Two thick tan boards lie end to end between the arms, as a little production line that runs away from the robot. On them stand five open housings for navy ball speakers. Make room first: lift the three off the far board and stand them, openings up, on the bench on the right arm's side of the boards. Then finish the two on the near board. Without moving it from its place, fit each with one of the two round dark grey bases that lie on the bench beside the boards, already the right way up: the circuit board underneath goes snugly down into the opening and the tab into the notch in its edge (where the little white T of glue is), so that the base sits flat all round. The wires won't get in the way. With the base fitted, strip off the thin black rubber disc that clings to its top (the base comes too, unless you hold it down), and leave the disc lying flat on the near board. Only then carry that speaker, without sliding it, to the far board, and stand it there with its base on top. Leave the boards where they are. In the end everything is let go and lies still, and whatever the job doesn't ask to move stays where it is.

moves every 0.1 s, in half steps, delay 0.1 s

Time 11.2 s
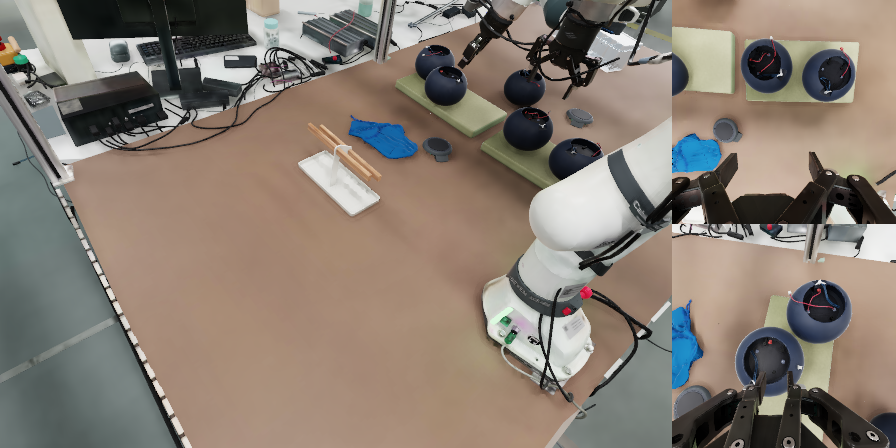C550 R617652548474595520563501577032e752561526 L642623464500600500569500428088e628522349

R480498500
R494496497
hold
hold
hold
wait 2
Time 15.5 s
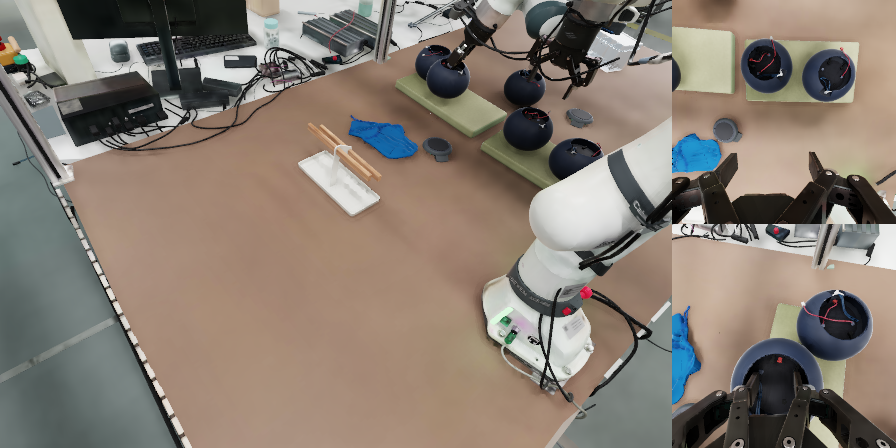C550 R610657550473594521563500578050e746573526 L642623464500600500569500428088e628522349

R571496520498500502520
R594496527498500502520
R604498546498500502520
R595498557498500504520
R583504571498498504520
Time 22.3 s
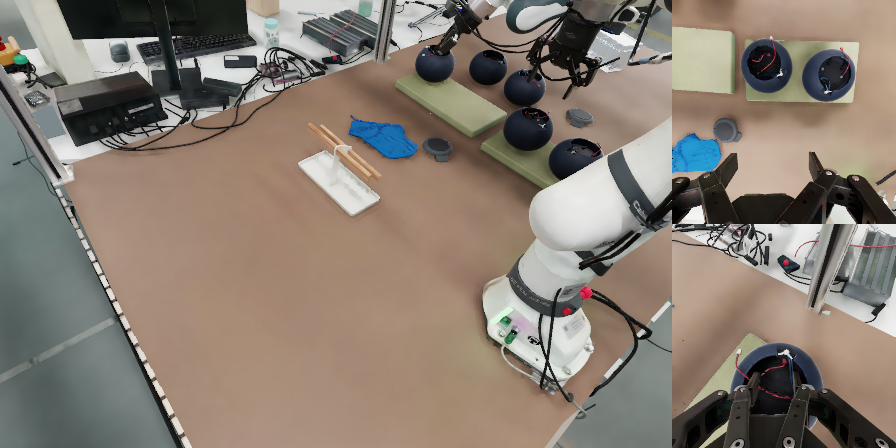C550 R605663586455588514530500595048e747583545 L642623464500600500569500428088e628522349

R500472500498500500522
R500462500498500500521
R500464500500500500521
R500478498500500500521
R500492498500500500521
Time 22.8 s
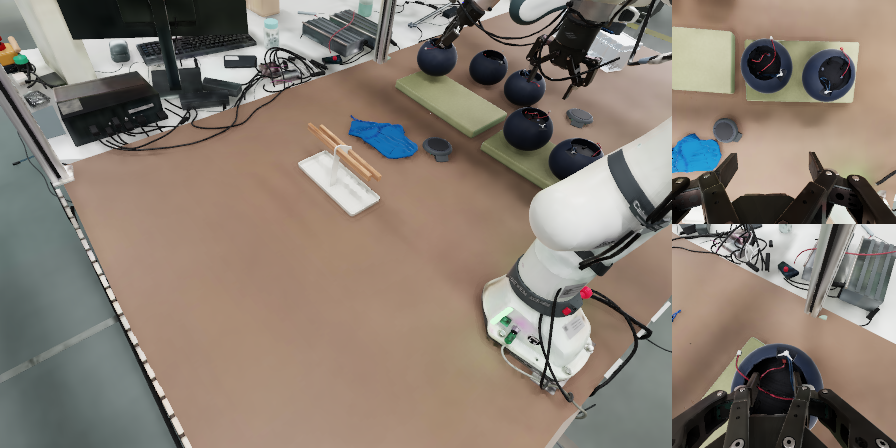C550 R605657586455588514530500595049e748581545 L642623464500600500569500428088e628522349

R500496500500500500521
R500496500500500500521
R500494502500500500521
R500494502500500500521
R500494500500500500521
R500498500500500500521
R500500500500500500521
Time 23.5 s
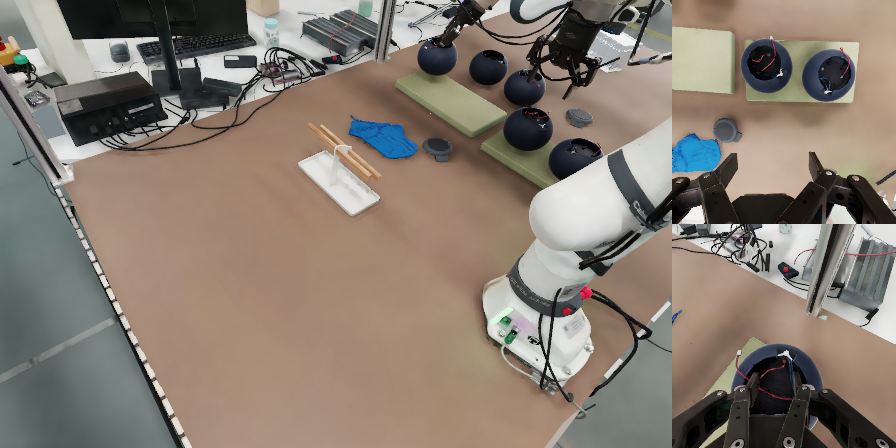C550 R605656586455588514530500595049e748580545 L642623464500600500569500428088e628522350

R500500500500500500521
R510498515500500500521 L491504505500488500500
R517498528498500500521 L483506510500476500500
R539496560496500502521 L465518524500458500500
R552496578496498502521 L456526535498440500500
R561498589496498502521 L448538540498434500488
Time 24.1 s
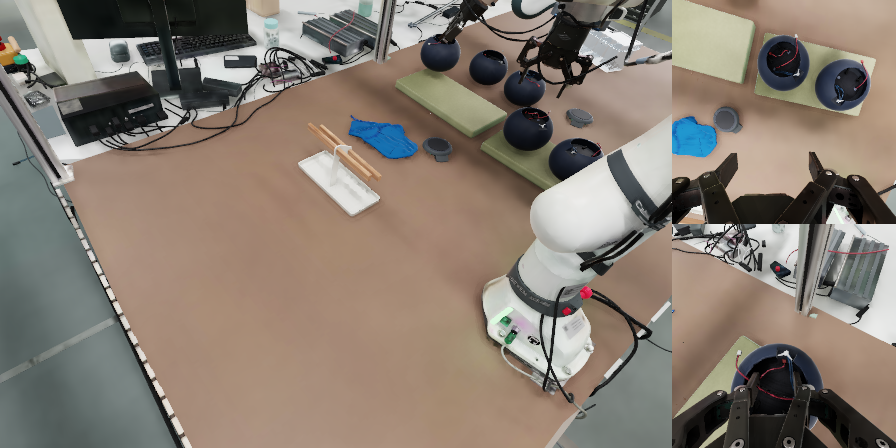C550 R611656595455588513531501595049e751577549 L637625467500600499586499448088e627522353

R558498584496500502521 L452542538498434502488
R556504580496500502521 L454548534498434502491
R556508582494498501521 L456550535498436502500
R554516582494498501521 L454554538498436502500
R552524578496500502521 L456556535498434502500
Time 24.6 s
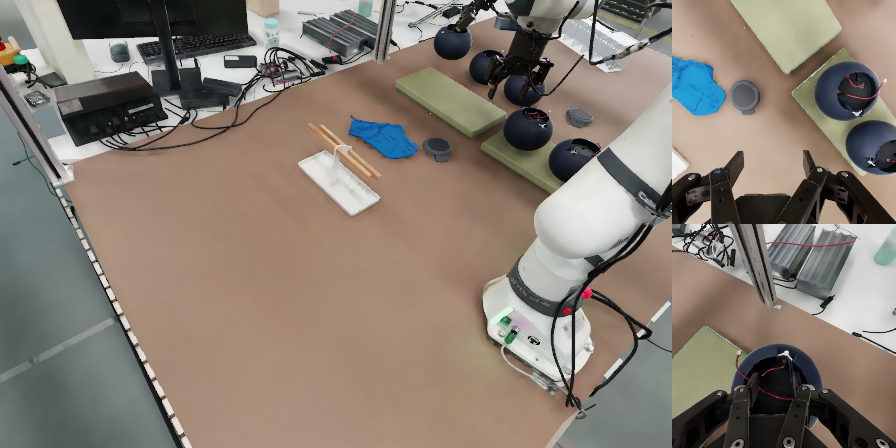C550 R627657619454588510530505595049e760572560 L623637476501600498599499510076e621523367

R542542565496500502521 L460556533498434502500
R537554558496500502521 L458556533498434504500
R523548542496498502521 L458556533498434504500
R511534527498498502521 L458558533498434502500
R501518506498500502521 L459560531498434502500
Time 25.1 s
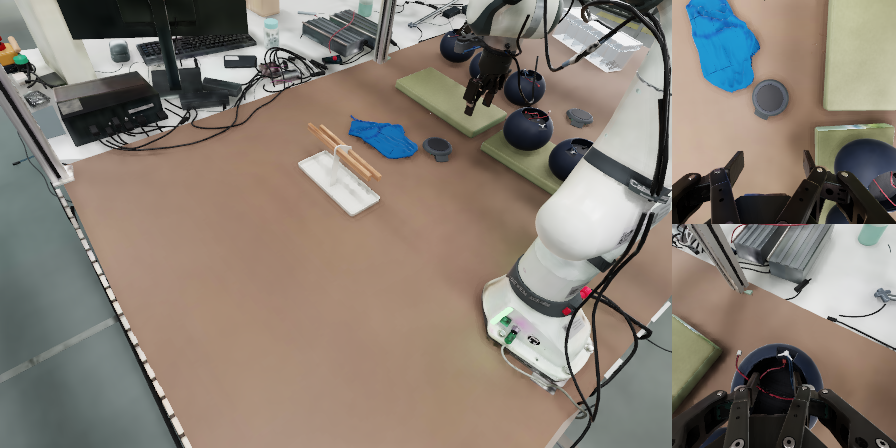C550 R637668635454588508530508595049e764577569 L612652483501600496573502568076e611527381

R498514500500500502521 L461562531498436504500
R498508500500500500521 L465562530498436504500
R498504500500500500521 L465564528498434504500
R498500500500500500521 L469566524498434504500
R500500500500500500521 L476568521498436504500
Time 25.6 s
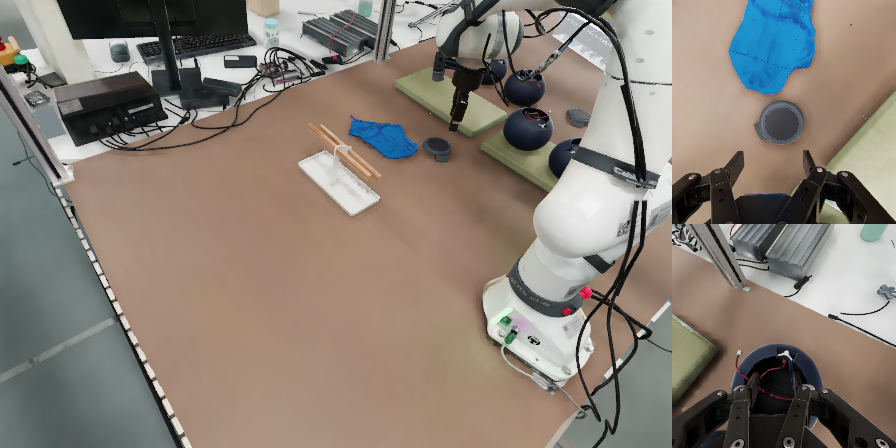C550 R637671635453588507530508595049e764579570 L602668489502600495517505598076e603535394

R500500500500500500521 L486550516498454504500
R500500502500500500521 L487534512498472504500
R500500502500500500521 L493512507500488502500
R500500500500500500521 L497504504
R500502500500500500496
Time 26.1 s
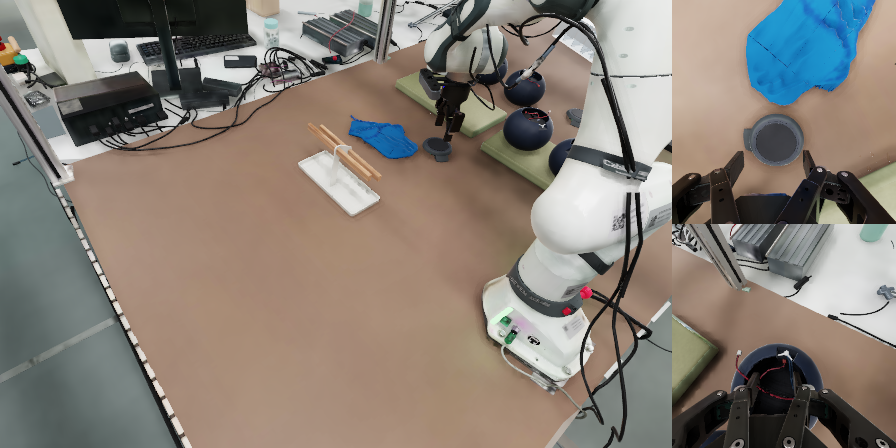C550 R637670635453588507530508595049e764579570 L599678492501600494486506599076e602540401

hold
hold
hold
hold
hold
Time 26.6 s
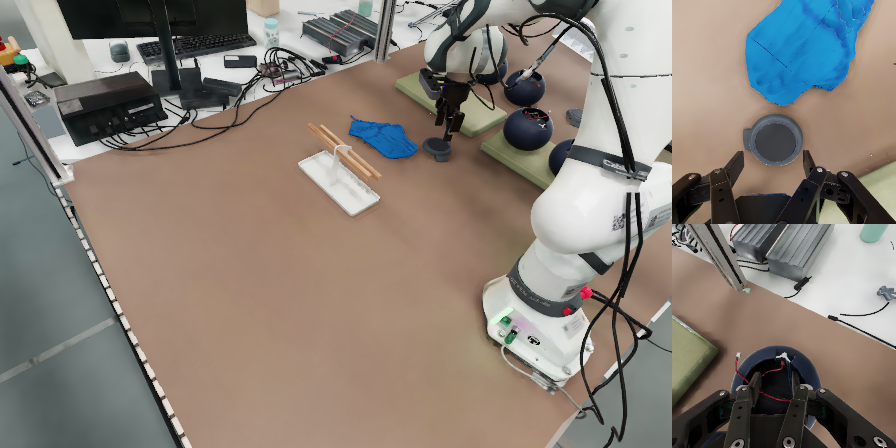C550 R637670635453588507530508595044e764579570 L599678492501600495487506599076e602540401

hold
hold
hold
hold
R504492500500500500487 L500506500
R508484499500500500487 L500512498
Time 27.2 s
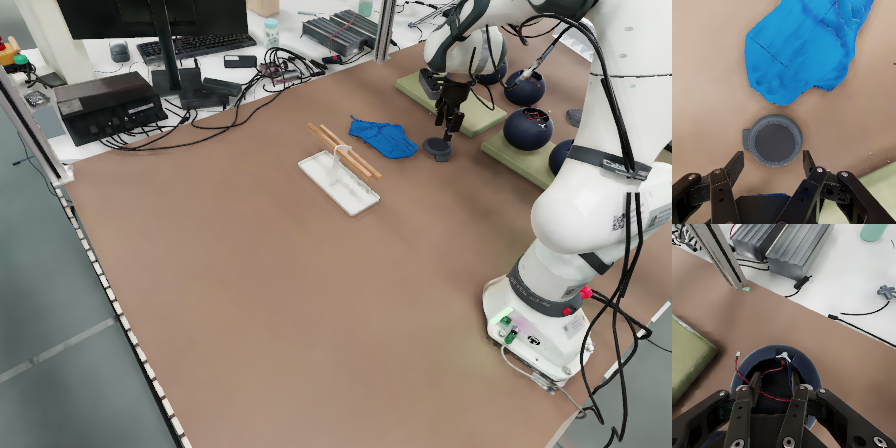C550 R637671635453588507530508595043e764578570 L599678492501600495487505599076e602540401

R518464496500500500490 L500522498
R519454494 L498526498
R517460492 L498522498
R507472493 L500516498
R502480496 L500512498
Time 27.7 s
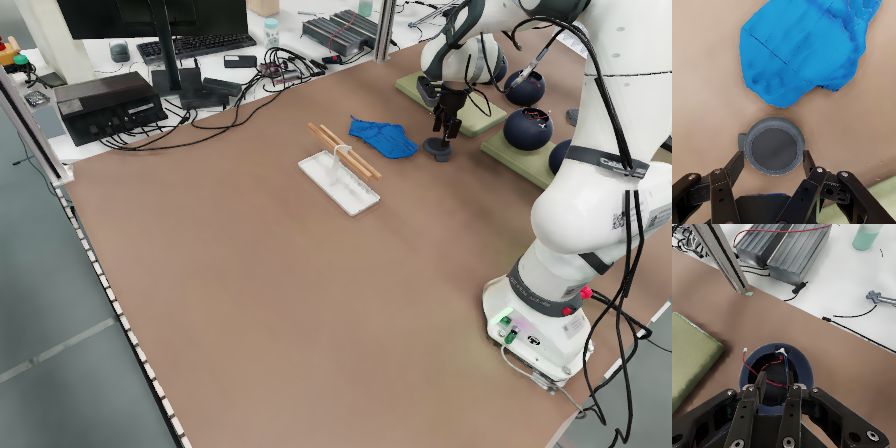C550 R641662635453588508530507595032e767571569 L598683492501600495487506599076e601542404

R500476496 L500512498
R502478498 L498510500
R502484498 L500506500
R502492496 L500504500
R500490496 L500508500
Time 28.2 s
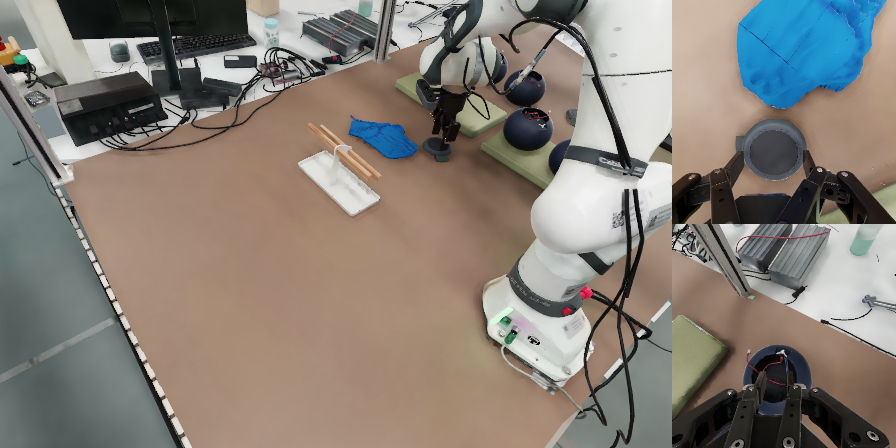C550 R641657635453588508530507595032e768568568 L599686492501600495487506599076e600544405

R500488496 L500514500
R500490498 L500512500
R500496496 L500506500
L498502500
hold
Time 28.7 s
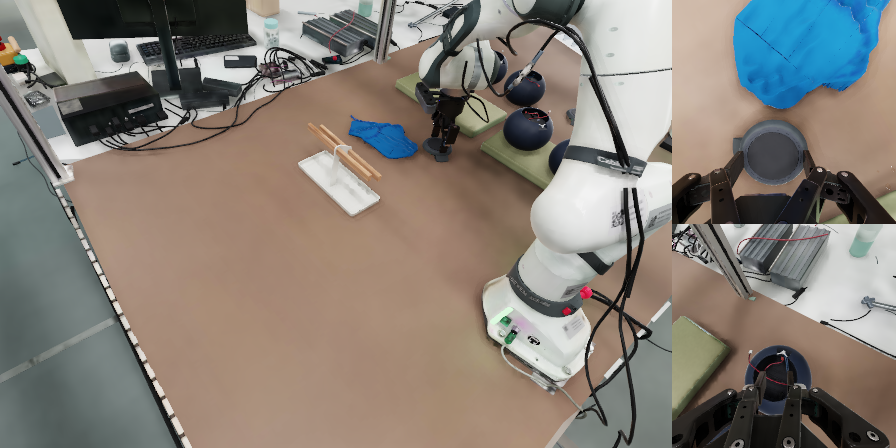C550 R641656635453588508530508595032e769567568 L599688491501600495487506599076e600545406

hold
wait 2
L500500500500500500473
L500500500500500500473
L500500500500500500477
L500502496498500500486
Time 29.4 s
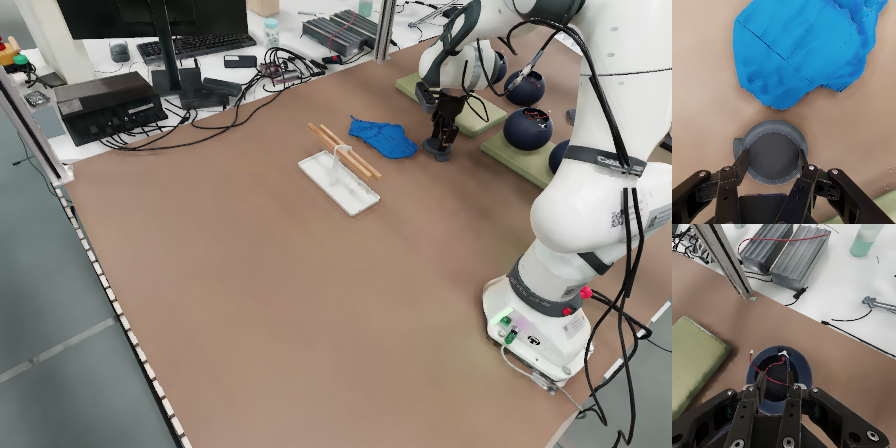C550 R641656635453588507530508595032e769567568 L598688492501600495487505599063e600544406

L502500496498500500486
L500498498500500500486
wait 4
R506494481498496500500 L502494498
R512490462498490502500 L500490500
R523480425498478504500 L506472499
R532476399497472504500 L514456498
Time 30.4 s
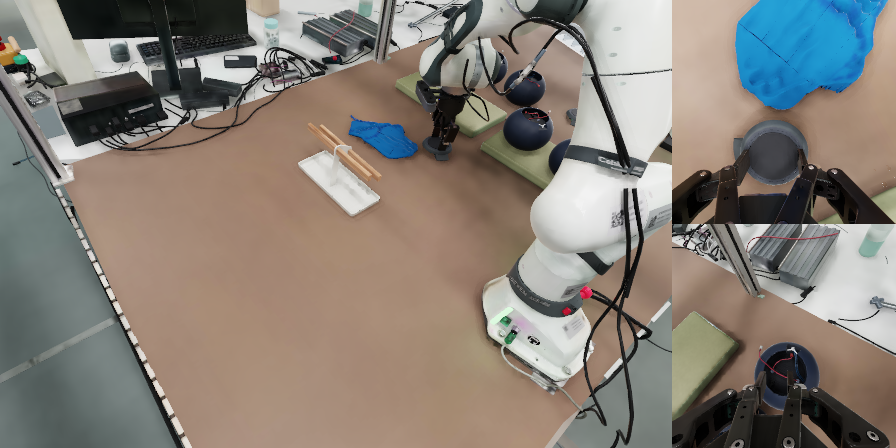C550 R643654629452588504524509597032e772563567 L598686492501600495487505599063e601543404

R538480383495470507500 L534430498
R539484385497468508500 L550418500500498500490
R541492384497468508469 L569418502
R539492385497470508469 L577424501500498500490
R537490385497470510471 L585436502502496500490
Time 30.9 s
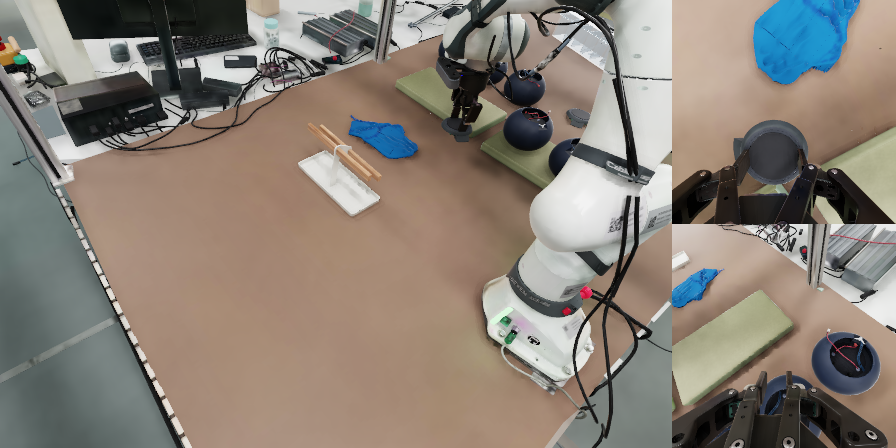C550 R652650598449585487494512599024e785548565 L610667492500600496486504599063e607535396

R537494385497470512482 L589440504
R539494385495472513491 L595448503
R539494385495472513500 L595450505502498500490
R537494385497472512500 L596456509
R535494387498472514500 L599460504502496500490
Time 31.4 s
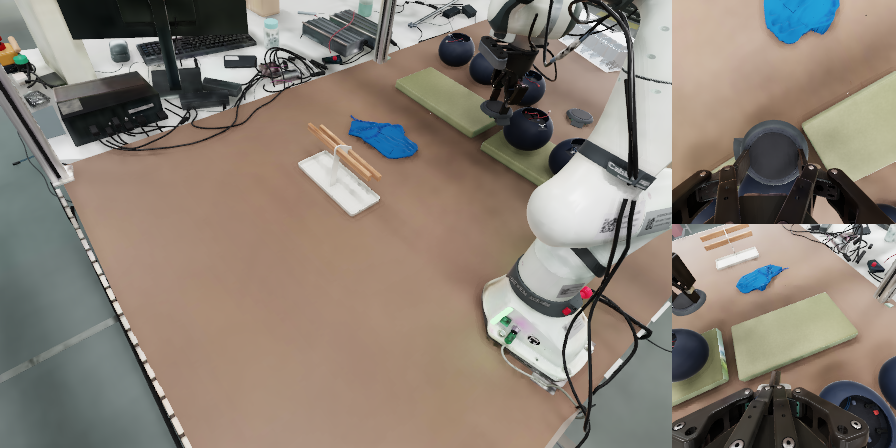C550 R661648566448580470465512593000e796541564 L635652494500600499484501599063e615531391

R535494385498472516500 L601474506
R535496387496474517500 L597488507
R533498387496474517500 L582504508500498500490
R531498386496474519500 L570508510
R529500388496476519500 L537504506
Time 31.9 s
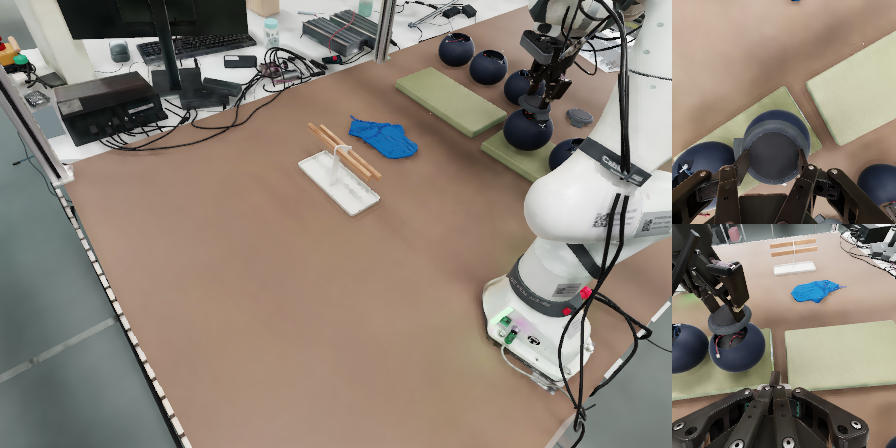C550 R671647533448572454439507579000e804542568 L660648495500600500482500598063e621532392

R531502390496476519500 L515502504
R521502421498482514500
R510500450497490510500
R500500482498496504500
R497500494
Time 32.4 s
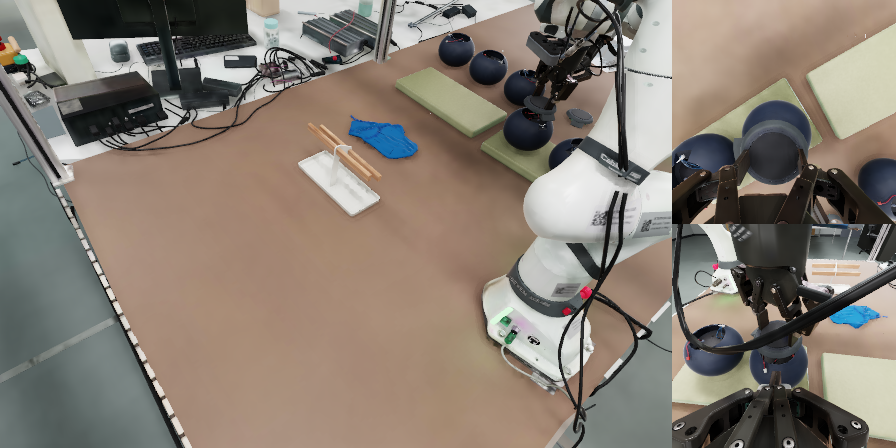C550 R677648511449564443426501568000e805549576 L663649496500600500482500598063e622533394

R497500504
R497502504
R498502504
hold
hold
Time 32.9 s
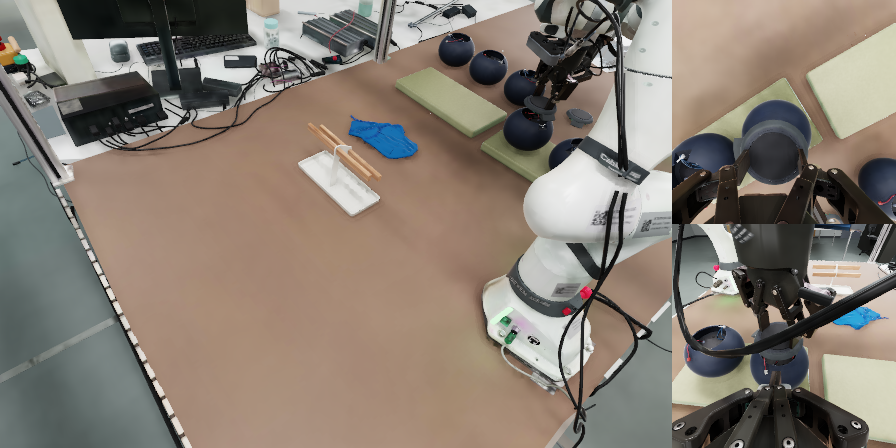C550 R677648511448564443426501568000e805550576 L663649496500600500482500598063e622534394

hold
L500502500
L500506500
R496502497497500504500 L500514500
R493504493493500507500 L500520502
R491508491489500511500 L500522502
R491510491487500512500 L500520502
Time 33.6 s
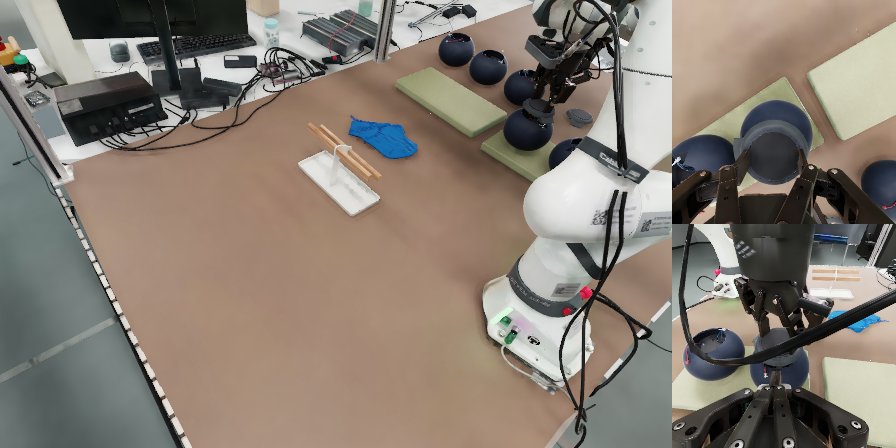C550 R676648510447560441426501567000e804554579 L663652496500600499482501598063e621534396

R491508489487502512500 L498518500
R491508489490500513500 L498516500
R493504493493500509500 L500512500
R493504495491500507500 L500510500
R491502493491500509500 L500510500
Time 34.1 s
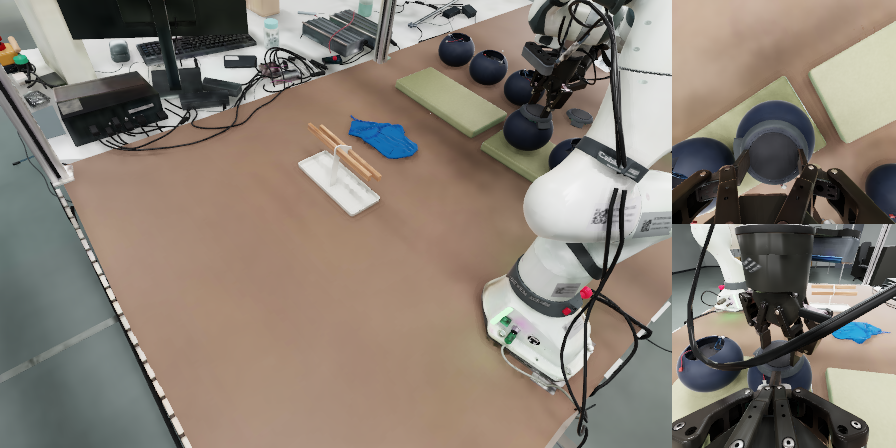C550 R674650508442549436426501567000e804569589 L663656496500600499482501598063e621536397

R493504493491500509500 L500510500
R496504497495502507500 L500508500
R496500498497502504500 L500506498
R498496498 L500506498
L500506498
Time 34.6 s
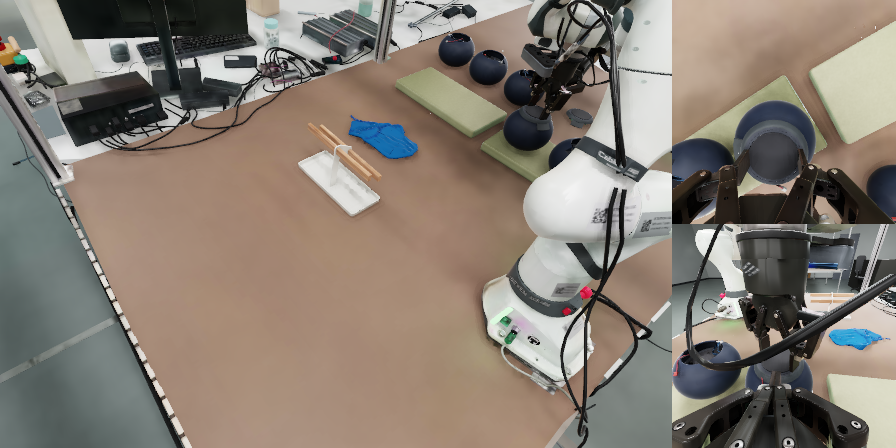C550 R673651507439543433426501568000e805578592 L663657496500600499482501598063e621536398

L500506498
L500506498
L500506498
L500506498
L500506498
L500506498
L500506498
L500506498
L500506498
L500506498
L500506498
R495504495 L500506498
R491508491 L500506498
R484516486 L500506498
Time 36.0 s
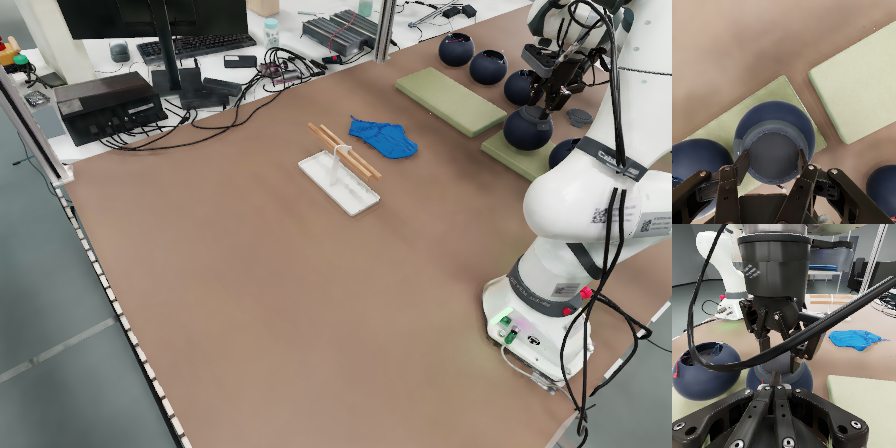C550 R672651506439542433427500568000e804579593 L663657496500600500482500598063e621536398

R480522482 L500506498
R486520488 L500506498
R494516497 L500506498
R498512502 L500504498
R498510502 L500504498502498500490
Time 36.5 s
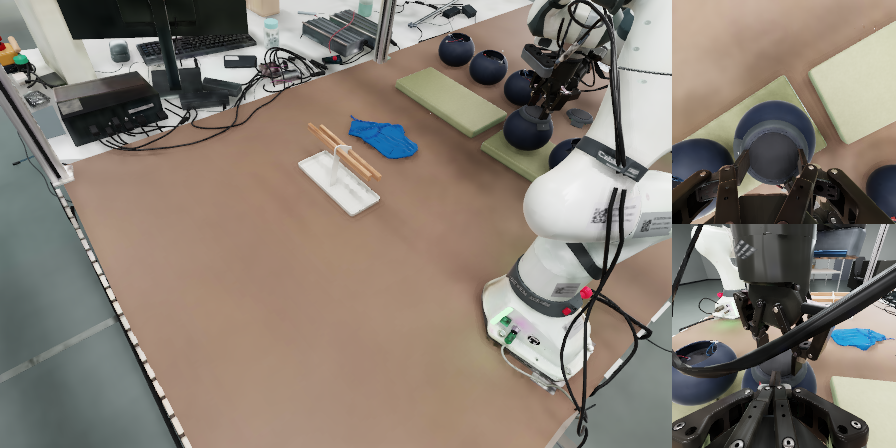C550 R670655504438542433427501568000e800582592 L663657496500600500482500598063e622536397

R498508498 L500502498508498503490
R498508498 L500500498517500504490
R498508500 L500498500521500504490
R498508500 L500496500523500503490
R498508500 L500496500523500505490
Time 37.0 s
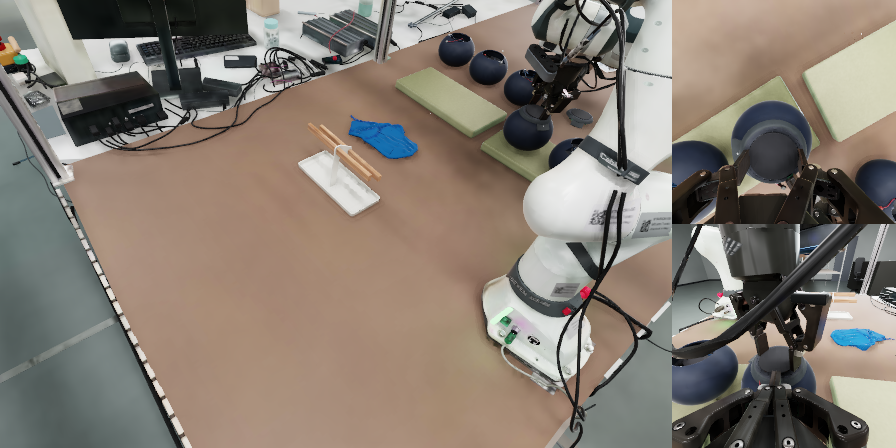C550 R670655504438542433427501568000e800583593 L663656496498599511481489598063e622533393

R498508500 L500496500525500505490
R498508500 L500490498516500502490
R498508500 L498486498510500501490
R498508500 L493478495
R500508500 L491474493
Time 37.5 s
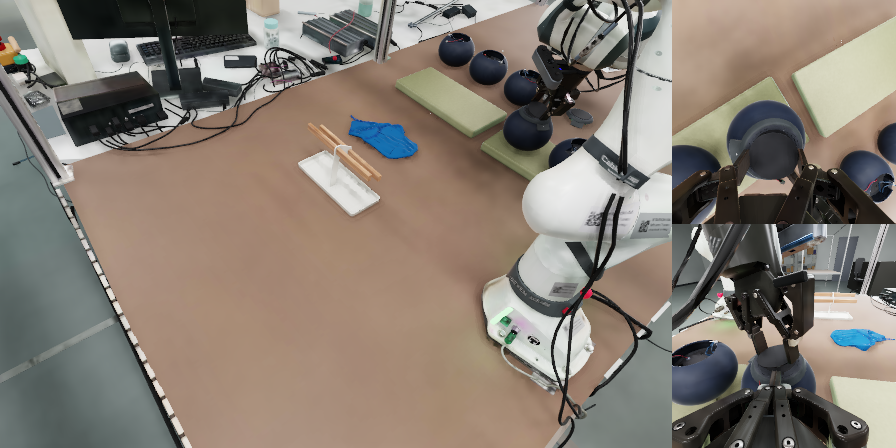C550 R670655504438542433427500568000e800583593 L663654495495597525482474595063e624530387

R500508500 L491476491
R500508500 L493482493
R500508500 L495490495
R500508500 L495490495
R500508500 L495486495
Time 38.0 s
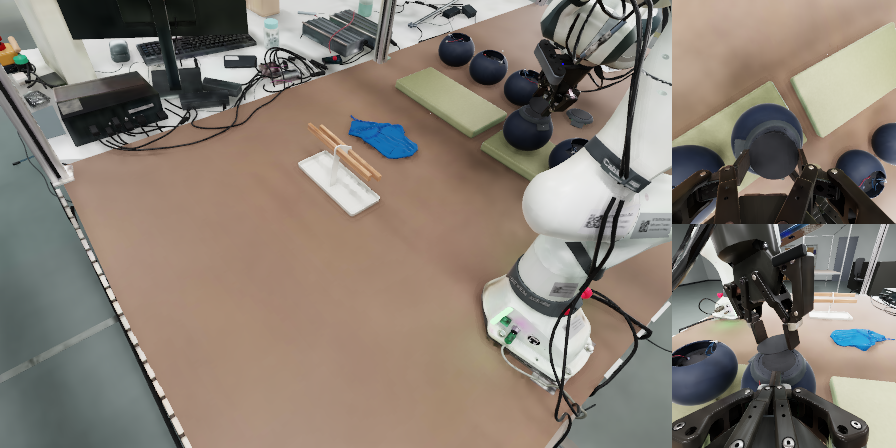C550 R670655504438542433427500568000e800583593 L662650494495596526482474595063e624528383

R500508500 L493482493
R500508500 L493484491
R500508500 L495490495
R500508500 L500496498
R500508500 L500496500
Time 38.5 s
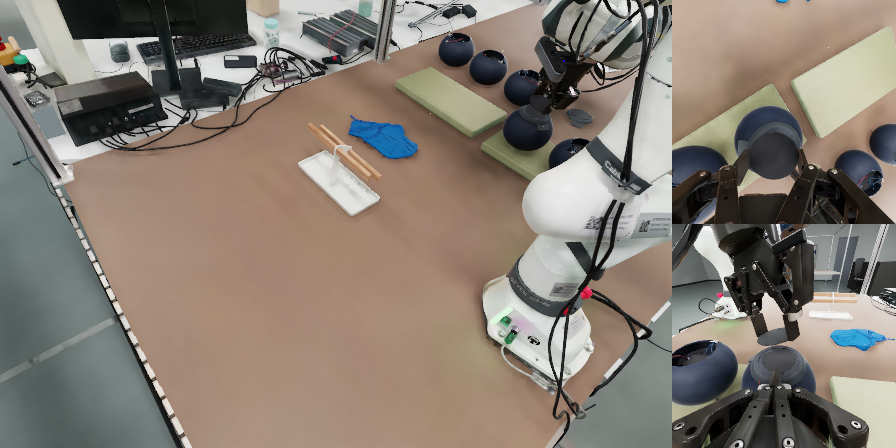C550 R670655504438542433427500568000e800583593 L660648493495596526482474595063e623527381

R500508500
R500508500
R500508500
R500508500
R500508500
R500508500
R500508500
R500508500
R500508500
R500508500
R500502500 L501486492498502500490
R502498502 L500474486496504500490
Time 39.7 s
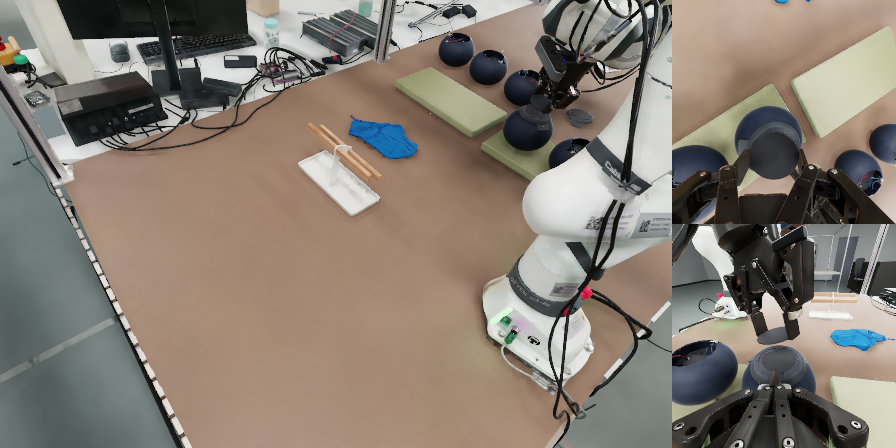C550 R670655504438542433427500568000e800583593 L660647493495597526482474595063e624526380

R512490513 L505444471494510501490
R521480524 L509428461492514501490
R540486535503500496540 L531428452492514501490
R551502542509502491540 L546440450492514501490
R541544521525510473540 L567464454492514501490
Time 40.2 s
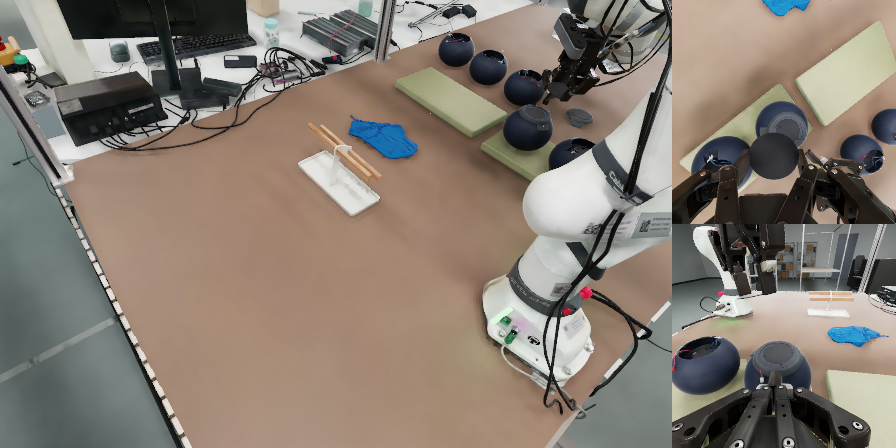C550 R675654510439545435427500569008e803576590 L665631484496598521493479598063e625523368

R524572495539518457540 L569472456492514501490
R499572474541516459540 L578488459492514501490
R485556472533514470540 L582500458492514501490
R494538499512508486540 L582520464492514501490
R501518512503502496538 L581532468492512501490
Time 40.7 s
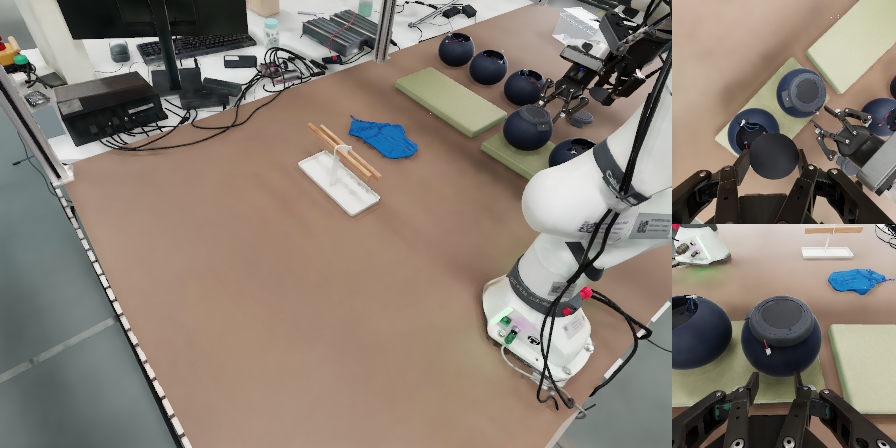C550 R678669508450576458436500577055e787548566 L685627471498599514507487599063e628523366

R503498506498500500529 L574546475492512501490
R502496500498500500520 L570552478492514501490
R502496496500500500511 L562566481492514499490
L559574485494514499490
L547582490496514498490
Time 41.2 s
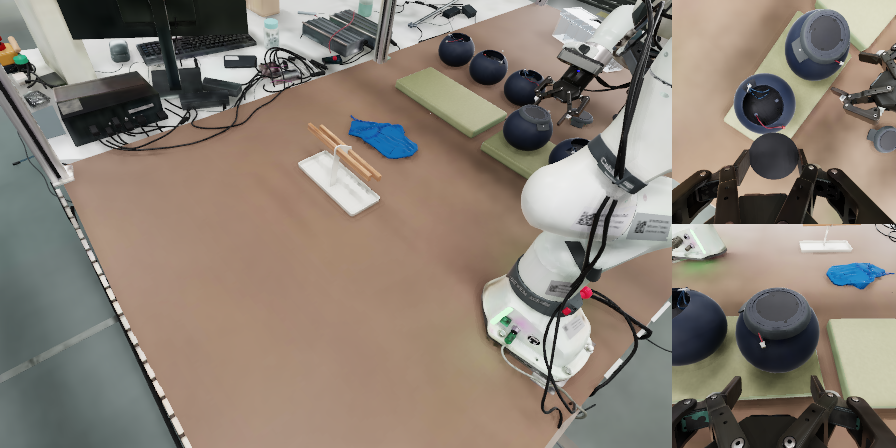C550 R678670509450576459436500577089e786548565 L704641463499600505521495598063e631527378

L543584491496512500490
L532590494494510501490
L528592497496510498490
L518596502498508498490
L512596503
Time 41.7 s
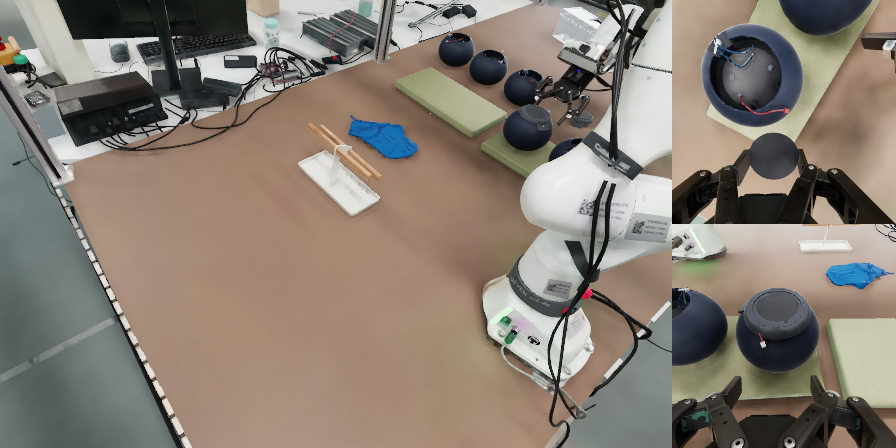C550 R679670509450577459437500577089e786547565 L713664460500600500532500595063e636536393

L508582503
L509568505
L502540504
L502526504
L500514504
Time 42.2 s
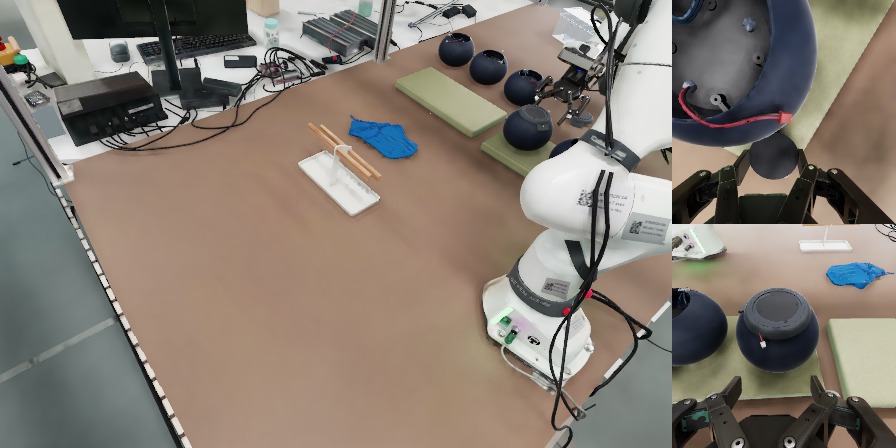C550 R679670509450577459437500577089e786547565 L715681459500600499533500595063e640543403

L500512504
L502510504
L502506504
L502504502500500500514
L500504502500500500514
